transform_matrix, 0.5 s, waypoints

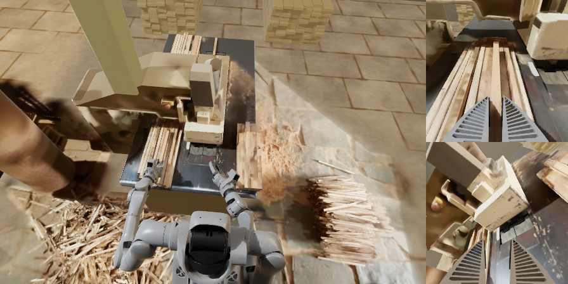R 465 8 215, 83 40 -40, -1 -70 -71, 47. L 527 373 85, 81 -2 -58, -2 -100 1, 22. Camera -127 -5 1426, 53 2 -85, 8 -100 2
right matrix: 0.562 -0.007 0.827 0.465 -0.591 -0.703 0.396 0.008 0.579 -0.711 -0.399 0.215; gripper: 0.047
left matrix: 0.584 -0.018 0.812 0.527 -0.002 -1.000 -0.022 0.373 0.812 0.011 -0.584 0.085; gripper: 0.022

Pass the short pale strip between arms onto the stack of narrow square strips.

right matrix: 0.565 -0.009 0.825 0.464 -0.590 -0.704 0.396 0.008 0.577 -0.710 -0.403 0.214; gripper: 0.048
left matrix: 0.575 -0.018 0.818 0.587 -0.009 -1.000 -0.016 0.388 0.818 0.002 -0.575 0.076; gripper: 0.011
